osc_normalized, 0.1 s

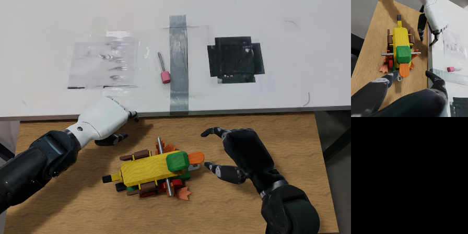R 397 -71 152, 18 66 -73, 92 15 36, 52, tips 0 95 172, 1 164 187, -13 98 116, -31 103 119, -51 105 116. L 489 110 41, 7 -55 -83, 70 -56 43, 37, tips 37 89 175, 37 143 185, 37 94 119, 53 96 115, 70 102 112. Camera 126 -17 905, 42 2 -91, 4 -100 0

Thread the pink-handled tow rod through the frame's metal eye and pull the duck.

[0.026, -0.065, -0.007, 0.062, -0.013, -0.041, -0.32, 0.000, 0.000, 0.000, 0.000, 0.000, 0.000, 0.000, 0.000, 0.000, 0.000, 0.000, 0.000, 0.000, 0.000, 0.000, 0.067, -0.055, 0.019, 0.066, -0.025, -0.028, -0.03, 0.000, 0.000, 0.000, 0.000, 0.000, 0.000, 0.000, 0.000, 0.000, 0.000, 0.000, 0.000, 0.000, 0.000, 0.000]
